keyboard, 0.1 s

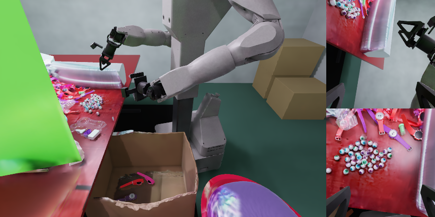R -373 404 1060, -54 84 -7, -12 1 99, 89. L -156 418 827, -62 22 75, -10 -98 20, 89. Base. Camera 633, 0 56 83, 100 0 0

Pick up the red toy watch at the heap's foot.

B 5 -2 0.1
